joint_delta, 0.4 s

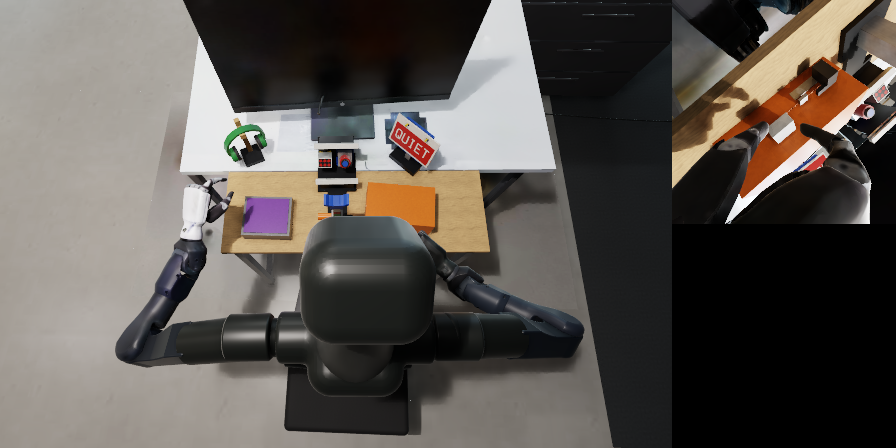R joints -3 -63 53 -29 -81 16 -27, 282 -174 70, 69 31 -66, 25 75 62, 31, tips 16 92 171, 17 139 186, 0 92 117, -19 97 119, -36 103 117. L joints 4 64 -9 -22 5 -3 32, 386 322 245, 66 -70 -28, 59 26 76, 32, tips -3 93 164, -3 144 176, 10 97 113, 24 100 112, 41 104 109. Camera -16 19 1138, 31 1 -95, 0 -100 -1

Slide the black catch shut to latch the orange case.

R525635455463410469660499t500501500i500500500 L500500500500500500500505t500501500i500500500l500500500
